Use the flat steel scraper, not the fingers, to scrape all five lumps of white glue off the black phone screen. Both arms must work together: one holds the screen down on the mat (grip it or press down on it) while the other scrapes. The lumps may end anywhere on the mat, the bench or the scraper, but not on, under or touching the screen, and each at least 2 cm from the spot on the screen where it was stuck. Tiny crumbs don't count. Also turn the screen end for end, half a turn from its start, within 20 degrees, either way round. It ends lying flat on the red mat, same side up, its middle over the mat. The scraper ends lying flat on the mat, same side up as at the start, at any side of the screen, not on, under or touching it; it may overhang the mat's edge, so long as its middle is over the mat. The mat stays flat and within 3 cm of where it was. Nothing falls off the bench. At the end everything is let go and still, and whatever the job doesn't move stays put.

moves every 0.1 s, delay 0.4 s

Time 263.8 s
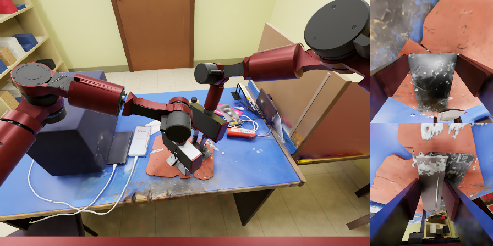C545 R507639363479595477568497426031e565528326 L495644340500600500436500577067e421547333 E500547

R495501502e496502499
hold
hold
hold
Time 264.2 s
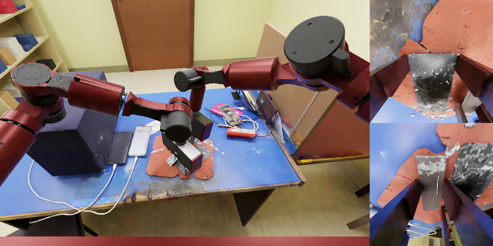C545 R499641367485598486566499425031e558534325 L495644340500600500436500577067e421547333 E500547

hold
R499500499 L500498500
R497501499 L500496500
R497501499500500501490 L500496499
R497501499 L500498498
R498501499 L500500497
L500500497
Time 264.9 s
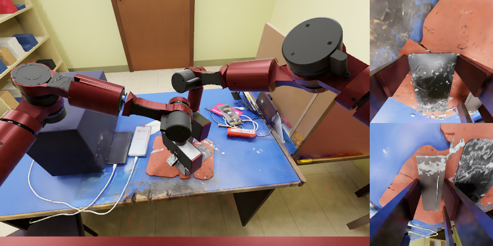C545 R498641367486598487565499424031e557534325 L495644340500600500436500577067e421547333 E500547

R499500499499500501490 L500500498
R498500499 L500500498
R498501499 L500500497
hold
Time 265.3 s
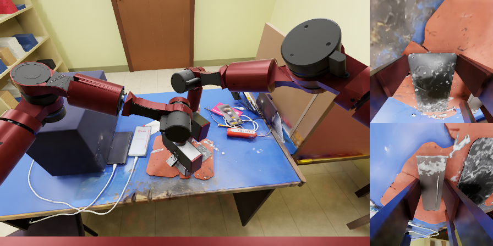C545 R498641368485598487565500424031e557535325 L494643339499600499436500577067e421546332 E500547

R499501500
R499501500 L500501499
R499502499 L500501498
R499502499
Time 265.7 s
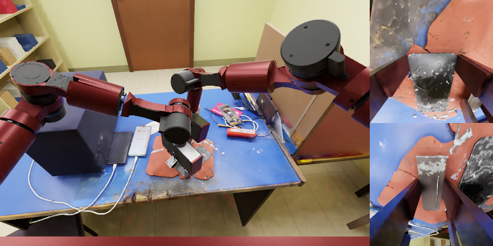C545 R497642366484598486565500424031e557535325 L494643338499600499436500577067e421546332 E500547

R498502499 L500501499
R498502499 L500502498
R499502499 L500502498
hold
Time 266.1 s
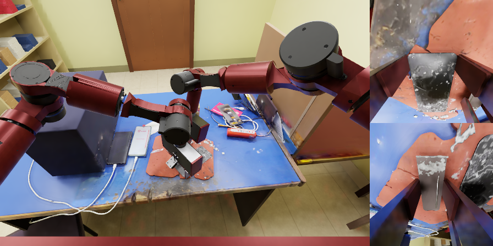C545 R496642366484598486565499424031e557536325 L494643338499600499436500577067e421546332 E500547

hold
hold
hold
hold
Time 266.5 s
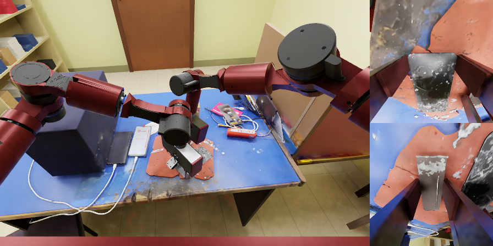C545 R496643366484598486565499424031e556536324 L495644337499600499436500577067e421546332 E500547

R500500500500500500516 L500500500500501500514
R500500500500500500516 L500500500500501500513
R500500500500500500509 L500500500500500500508
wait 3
R500494500 L500494500
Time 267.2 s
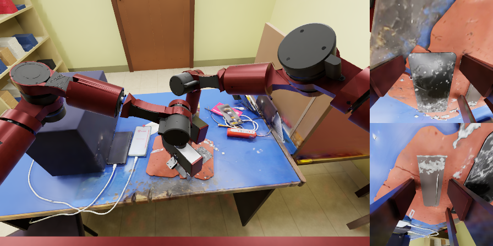C545 R496643366484598486565499424047e556536324 L495644337499600500436500577081e421546332 E500547

R500489500 L500489500
R501486500 L500486500
R502486500 L500485500
R502492500 L500492500
R504493499 L499493499
R506490498 L498489498
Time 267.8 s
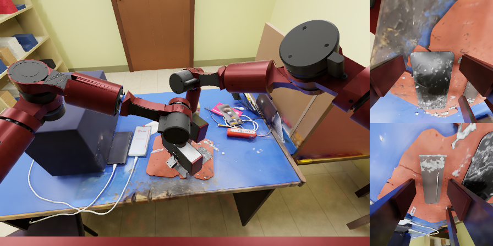C545 R496640366484598486565500424046e556535324 L495641337499600500436500577080e421545332 E500547

R508488499 L496487498
R509489499 L496488497
R506494499 L497493498
R507495499 L496493497
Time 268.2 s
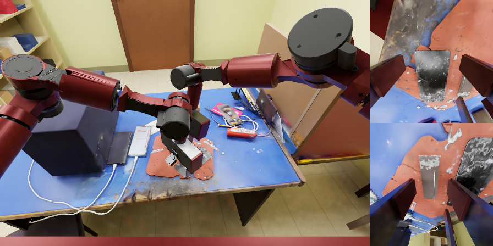C545 R497636366484598486565500424046e558531324 L494637337499600500436500577080e420542332 E500547

R510493498 L495490495
R507494499 L497493498
R502498500 L499498500
hold
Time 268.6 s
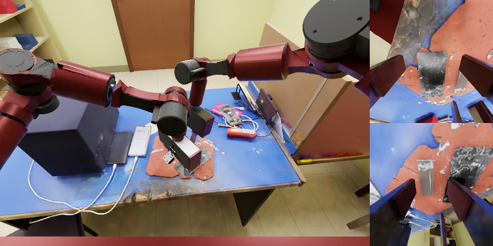C545 R501633365484598486565500424046e561526324 L493633336499600500436500577080e418539332 E500547

hold
hold
hold
hold
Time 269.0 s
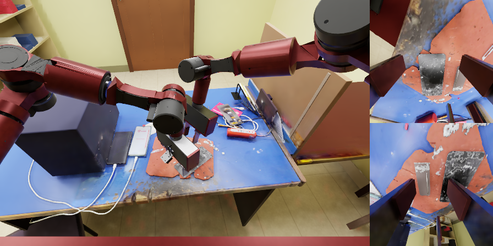C545 R503631365484598486565500424046e563523324 L492631335499600500436500577080e417537332 E500547

hold
hold
hold
hold
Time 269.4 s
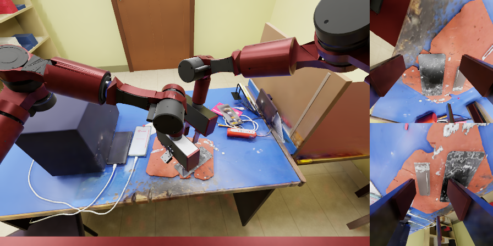C545 R503631365484598486565500424046e563523324 L492631335499600500436500577080e417537332 E500547

hold
hold
hold
hold
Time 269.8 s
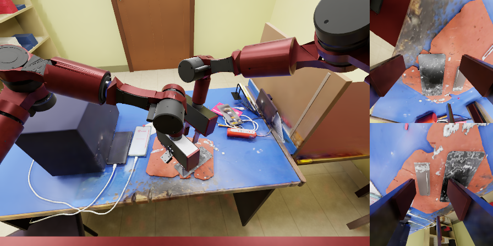C545 R503631365484598486565500424046e563523324 L492631335499600500436500577080e417537332 E500547

done
